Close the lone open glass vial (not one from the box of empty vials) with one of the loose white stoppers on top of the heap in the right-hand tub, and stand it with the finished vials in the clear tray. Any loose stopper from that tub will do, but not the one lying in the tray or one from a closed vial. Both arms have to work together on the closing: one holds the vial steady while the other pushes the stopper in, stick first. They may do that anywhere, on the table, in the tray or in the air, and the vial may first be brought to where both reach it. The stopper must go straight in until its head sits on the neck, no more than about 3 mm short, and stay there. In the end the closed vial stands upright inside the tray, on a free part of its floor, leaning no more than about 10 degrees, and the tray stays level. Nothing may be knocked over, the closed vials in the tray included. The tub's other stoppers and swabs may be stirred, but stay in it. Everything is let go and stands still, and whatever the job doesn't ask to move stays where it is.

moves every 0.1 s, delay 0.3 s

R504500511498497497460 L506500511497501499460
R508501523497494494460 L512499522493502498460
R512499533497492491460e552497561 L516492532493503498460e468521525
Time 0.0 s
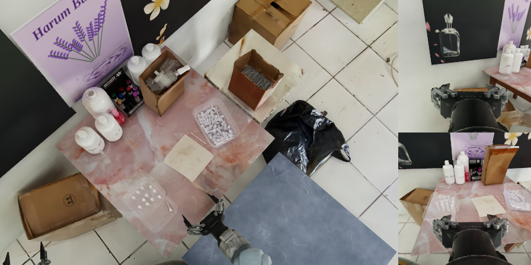C573 R502781278445557561575502566104e557743143 L367781246471527592595502530104e424759093

R513500535495491491460e554487567 L517491535493503498460e462523531
R513500530496492492460 L516492530494503499462
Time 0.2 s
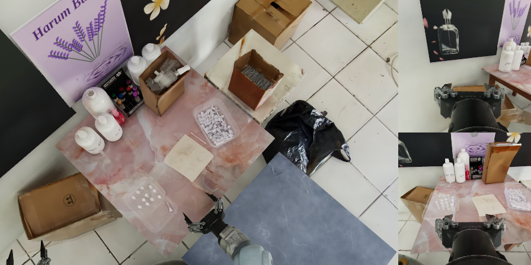C573 R503781282445561557572500569077e563744150 L369784249473533590596502528074e421761096

R513501530496493492467 L517492530495503499475
R513502532495492491482e546450565 L517494532493503498490e398499537
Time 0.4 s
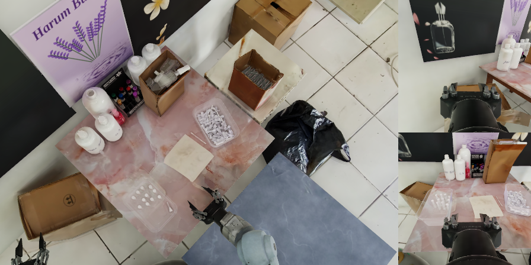C573 R505781288445566551567498574054e572742162 L372783256474540588596502527050e415766102

R515503529496493491494 L515494530494503498500e365481537
R515503528496494492500 L514501529489504501500e366471554
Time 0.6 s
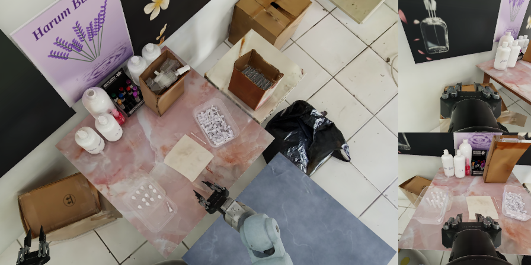C573 R506781294445570547563498577027e582736176 L376782261477544587597502525026e408769109

R513503529495492491500e517457557 L517502532488504501500e398471571
R511502526496492492500e512457552 L513496530492503501500e437478565
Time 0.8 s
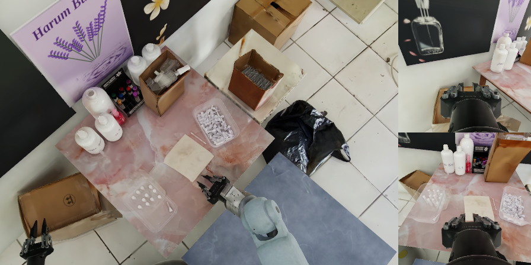C573 R509781300448575542558495581021e589728187 L379780267479546586597499524025e390768116

R513505523496493492500 L514495531494502501500
R513505524495492491500 L517498532493501499500
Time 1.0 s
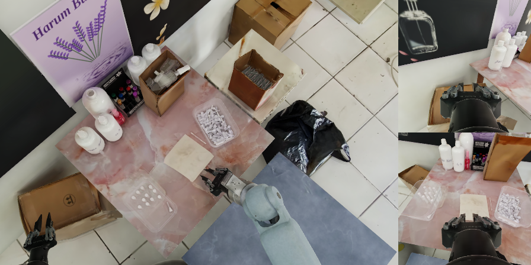C573 R511781306450579536553495585021e592720198 L383782272482555581598500522025e370763127

R510504523495493492500e497463546 L516497529494501499500e482487556
R510504522496494492500e493463543 L514497528495500500500e490489552
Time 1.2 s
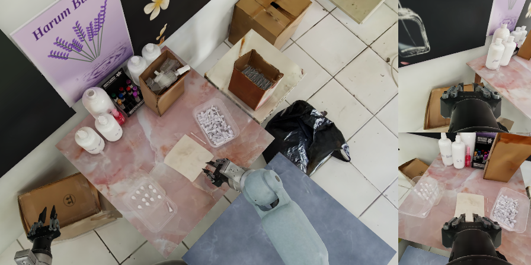C573 R513782310453582531548494588021e594712208 L385782278483559579598501521025e361760140

R512506520495492490500 L518500530494498499500
R510504519496493492500 L517501527495498499500
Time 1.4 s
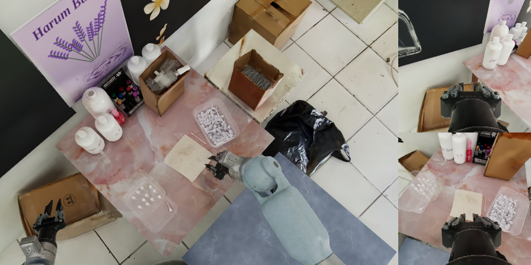C573 R514782315456586526542495590021e593705217 L389782283484563576598500520025e358758151

R510504519496493492500 L518502526496497499500e509495544
R510508516494492491500 L519505526495495499500e512494546
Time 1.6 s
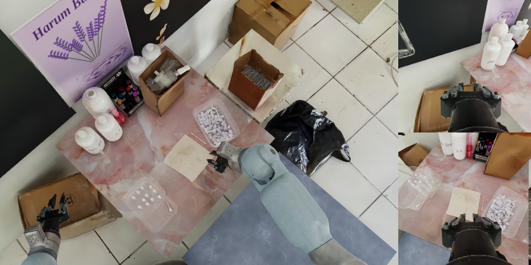C573 R516783319460590520536495593021e591698226 L393782289484567573598500522025e358758161

R508505517496493492500 L519503525496496499500
R509506515496494492500 L519505523497494499500
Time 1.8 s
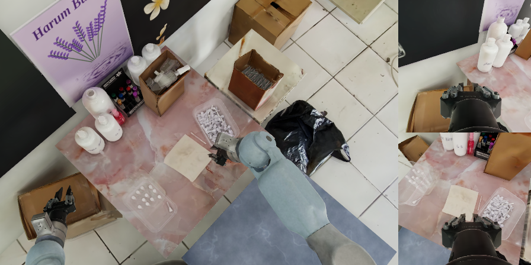C573 R518784322464592516531496595021e588691234 L396783293483569570597500524025e361758171

R510508514495492491500 L521509523497492499500e520494540
R507505514496493492500 L524509520497493499500e514488538
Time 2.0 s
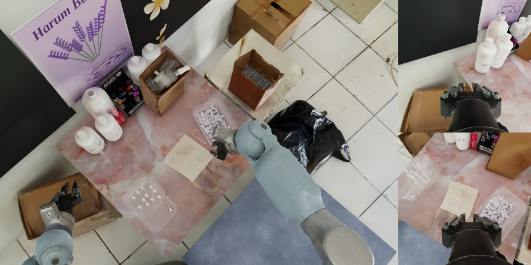C573 R518785326469594511525497597021e584686241 L401783299482571568597499526025e364757179

R509506514496494491500 L519507521498492501500
R509508514495492490500e466482532 L522508522498491500500
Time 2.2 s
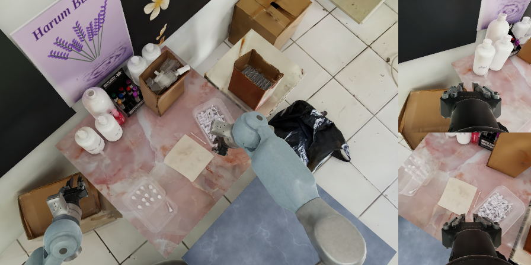C573 R519786328474596506519499598021e579682248 L407785303480573565595498532025e368757187

R507506514496492492500e467485529 L522509519498492500500e523489533
R509505513496494493500 L515510518498493500500e514482531
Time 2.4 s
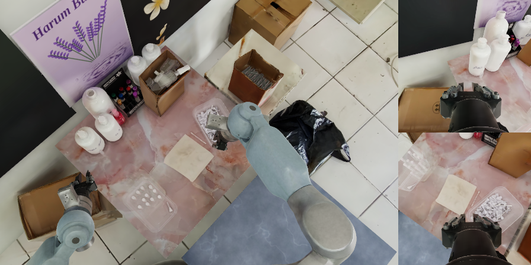C573 R521787331479598502515501599021e573679254 L410786307475574563593499537025e373755194

R510506510496495493500 L510510518499494501500
R506504510497495493500 L510509515499494501500
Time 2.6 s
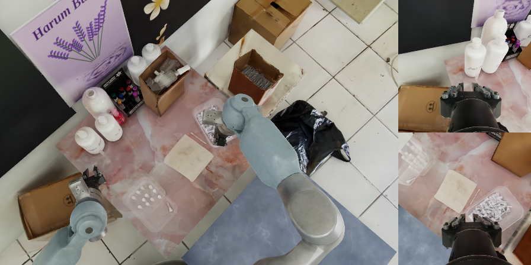C573 R521788334485599498507503600021e567676260 L416789311473575560591499542025e378754200

R505504508498496495500 L509509512498495500500e510486520
R504503506499498497500 L504504509499497500500
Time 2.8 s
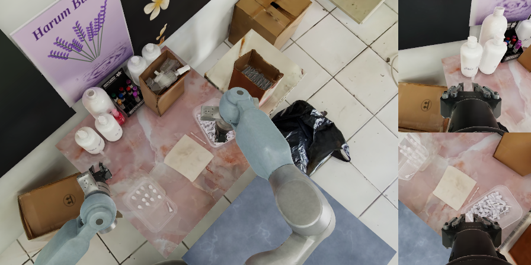C573 R523789336490599494504506600021e562674264 L418790314470576558589499546025e381751206

R505502504498498497500 L498504508
R504502504498498497500 L497506506e494488507
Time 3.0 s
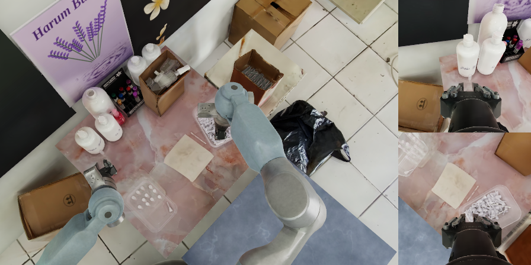C573 R523790337494600493501507600021e558674266 L421793316469577556587500549025e384749209

R503502505499498497500 L497506505e491484509
R503502503 L494503506
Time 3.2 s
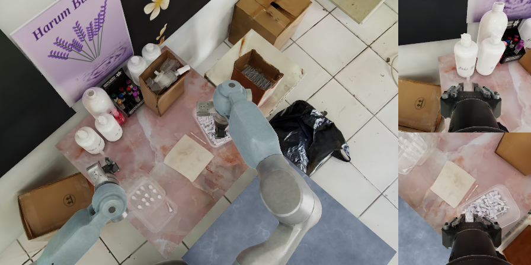C573 R524790338495600491500509600021e556674268 L421793318468577556586500550025e384747211

R502501502499498498500 L496504505
R502501502 L496505504
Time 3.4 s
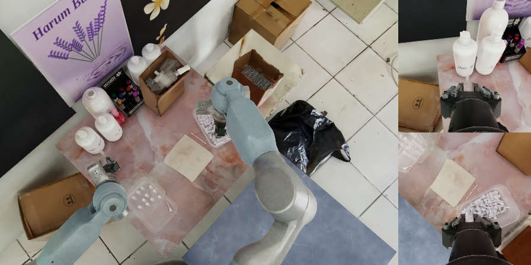C573 R524791339497600491498509600021e554674269 L421795319468577556586499550025e383745212

R502501503499498498500 L497504505e495486508
R502501502 L498503504e493483509
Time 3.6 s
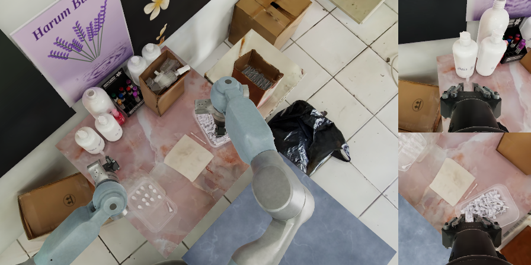C573 R525791339498599490497510599021e552675270 L420796319468577556586500550025e382744213

L495498504
L497499501
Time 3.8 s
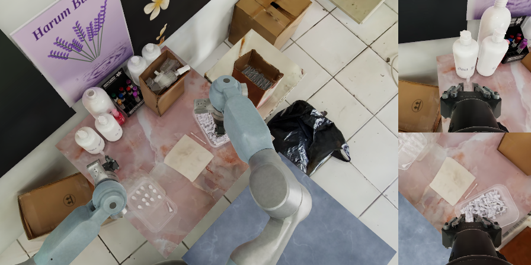C573 R525791340500599489496511599021e551675271 L421797320469577555586499550025e382742214

hold
hold
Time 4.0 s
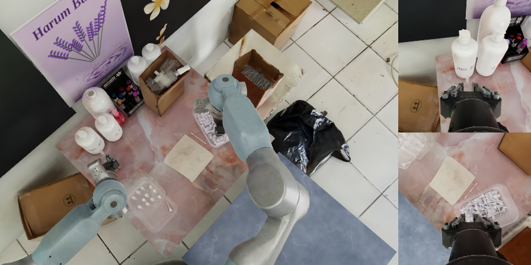C573 R525791340500599489496511599021e551675271 L420797321468577556586500550025e381740215

hold
hold
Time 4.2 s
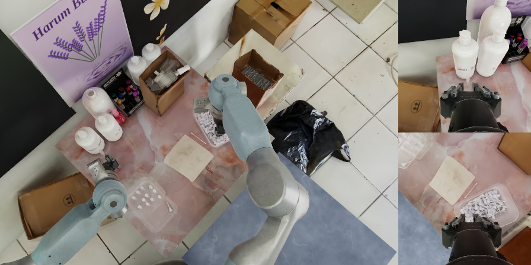C573 R525791340500599489496511599021e550675271 L419797321468576556586500550025e380740215

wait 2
R500503499 L500502502
R500505498 L499504503
R500506497 L498505504
R500504498 L499503503e498488507
R501504498 L499503503e497486508
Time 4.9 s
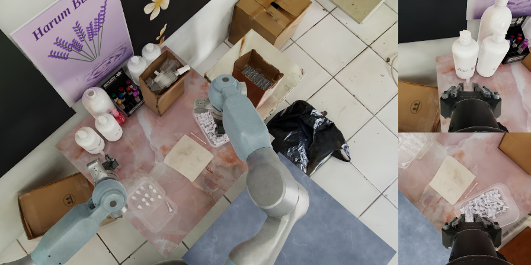C573 R525792340500599489496511599021e550675271 L419798321468577556586500550025e380740215

R500505498 L496501505
R500507497 L496504504
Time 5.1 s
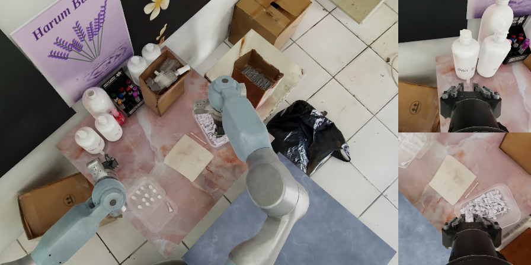C573 R525793339500599489495511599021e551675271 L420799322468577555586499551025e380738216

R500505497 L499504502
R500504498 L499503502e500490506
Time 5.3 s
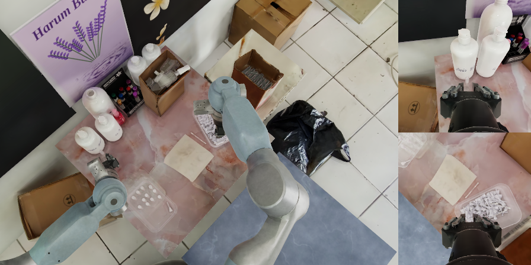C573 R525793339500599489495511599021e551676271 L419799323468576556586499550025e380737217

R500505498 L500504503e500488507
R500506498 L497503505
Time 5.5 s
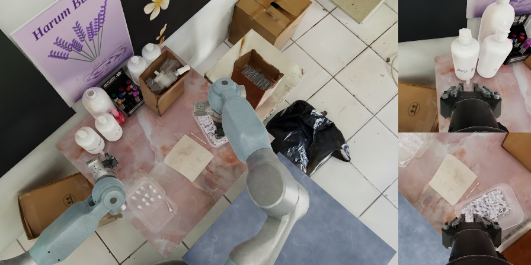C573 R525795338501599489495511599021e551676271 L418800323468577556586500551025e379736217

R500505498 L498503503
R500505499 L499503503
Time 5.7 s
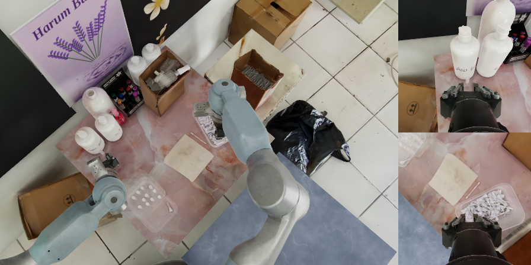C573 R525795338501599489495511599021e551676271 L418800324468577556586499550025e379734218

R499505499500500500500 L499504503e502493505
R499506498 L499505503e502492506
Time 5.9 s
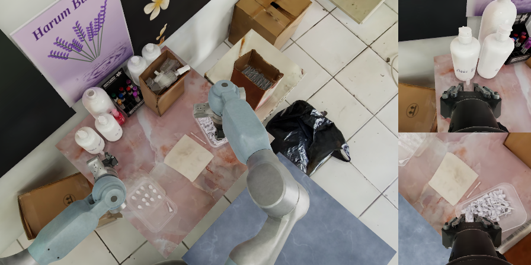C573 R525796338501599489495511599021e551677271 L418801324468576556586500551025e379734219

R498504499 L498502503
R498504499 L499502503
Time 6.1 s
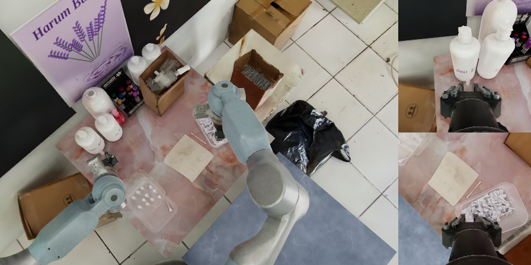C573 R526797337501599489495511599021e551677271 L418802325468577556586499551025e379733219

R498505500 L499504503
R498507500 L499505504
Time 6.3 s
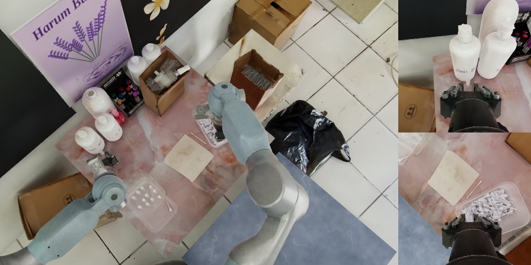C573 R526798337501599489495511599021e551677272 L417803325468576556586500550025e379732220

R498504501 L499503502e502494504
R498502501 L499504502e502493504
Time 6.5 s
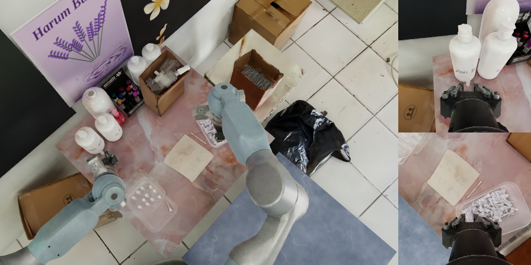C573 R526799337501599489495512599021e551678272 L417803326468576556586499551025e379732220

R498501501 L498503504
R498502501 L498505504
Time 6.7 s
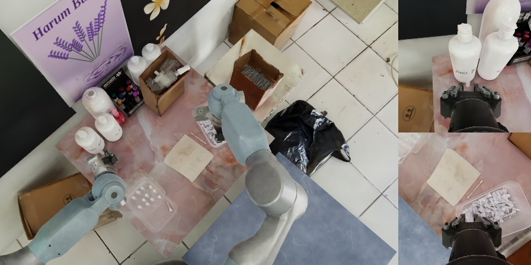C573 R526801336502599488495512599021e551678272 L417804326468577555586499551025e380731220

R498504501 L499503502
R500500500 L500500500
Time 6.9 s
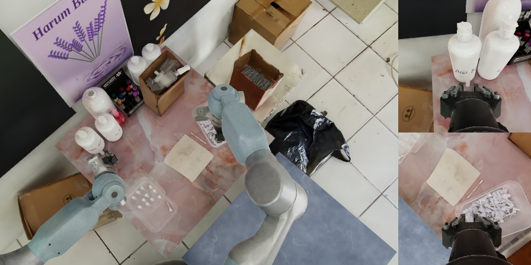C573 R526801336502599488495512599021e551678272 L416805327468576556586500550025e380730221

R500500500 L500500500
R500499500
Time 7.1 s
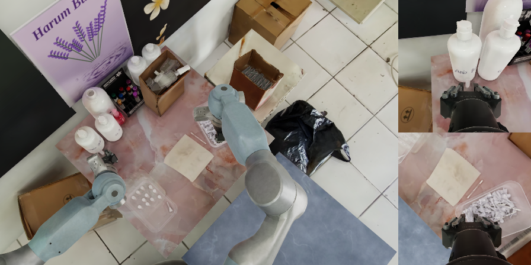C573 R526801337501599488495512599021e551678272 L416805328468576556586499550025e380730221

hold
hold
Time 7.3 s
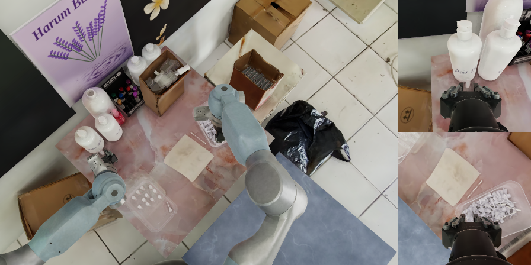C573 R526801337501599489495511599021e551678272 L416805328468576556586499550025e380730221

R500500500500500500479 L500500500500500500474
R500500500500500500479 L500500500500500500474
R500500500500500500487 L500500500500500500484
R500500500500500500492 L500500500500500500489
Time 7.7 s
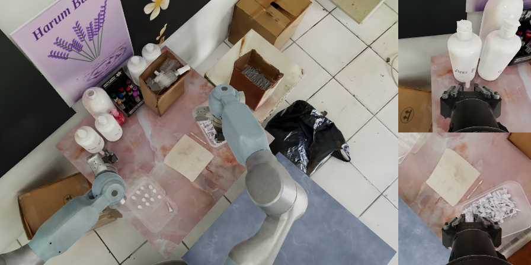C573 R526801337501599489495511599014e551678272 L416805328468576556586500550016e380730221

R500500500500500500492 L500500500500500500489
R500500500500500500492 L500500500500500500489
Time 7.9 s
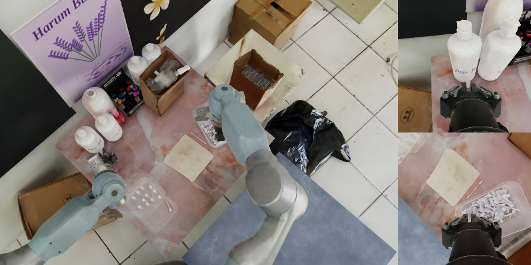C573 R526801337501599489495511599009e551678272 L416805328468576556586500550012e380730221

hold
hold
